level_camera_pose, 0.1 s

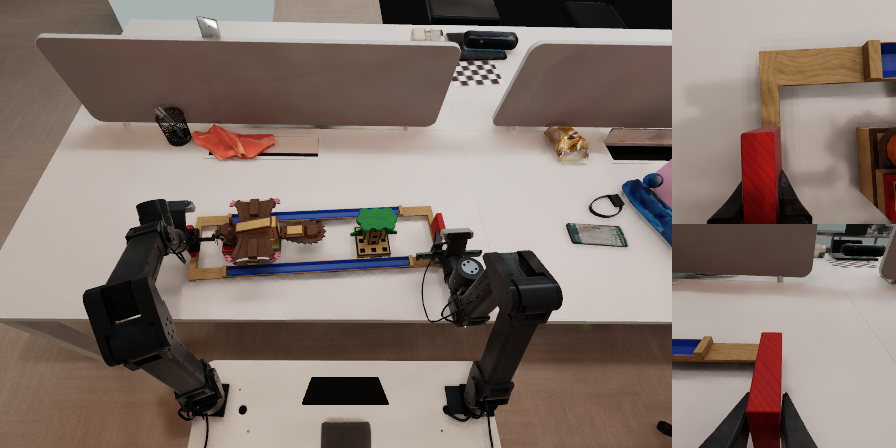R 311 849 506, -7 15 99, 100 0 7, 16. L -376 848 471, -4 87 49, 100 0 7, 16. Camera 915, 2 85 53, 100 -2 0
R578712377493515599600500507016 L406712368496587549600500507016

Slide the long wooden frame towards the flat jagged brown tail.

R578714376493518598600501507000 L406714367497588547600500507000
